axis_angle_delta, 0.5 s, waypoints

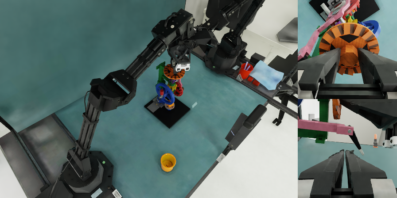R 65 -69 293, 1 100 0, -11 0 99, 0. L -7 -1 290, 2 3 -100, -81 59 0, 22. Camera -332 450 824, 43 -42 -80, -69 -72 0

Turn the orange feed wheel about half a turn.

right rotation: -0.95 0.23 0.22 0.1
left position: -0.2 -0.4 -0.3; rotation: 0.02 0.01 -1.00 51.1; gripper: 1.1
